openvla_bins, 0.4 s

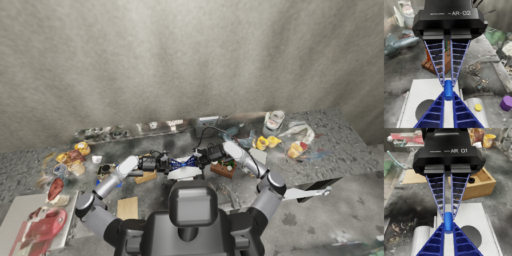R -37 212 1062, -90 36 24, -14 -78 62, 13. L -62 217 1063, 95 7 29, 13 77 -62, 13. Camera 1155, -1 -62 -78

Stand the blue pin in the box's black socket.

129 127 129 128 129 129 60 128 128 128 128 128 128 0
